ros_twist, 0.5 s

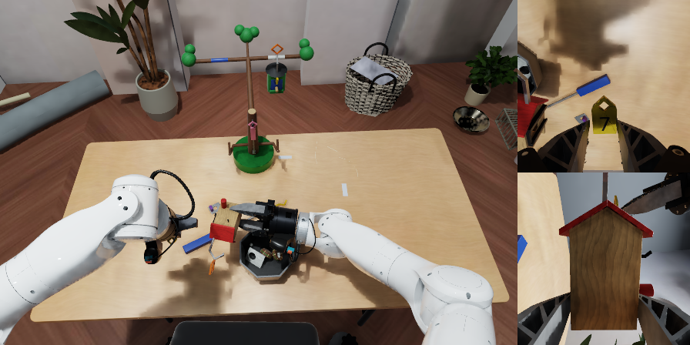R 453 56 148, 16 99 2, 8 -4 100, 50. L 392 194 192, 30 -1 -95, -3 100 -2, 23. Camera 5 -15 974, 57 1 -82, 1 -100 -1

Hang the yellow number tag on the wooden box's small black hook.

right_twist: {linear: {x: 0.000, y: 0.000, z: 0.000}, angular: {x: 0.00, y: 0.00, z: 0.00}}
right_gripper: {position: 0.009}
left_twist: {linear: {x: 0.046, y: -0.152, z: 0.067}, angular: {x: 0.01, y: -0.13, z: -0.29}}
left_gripper: {position: 0.000}
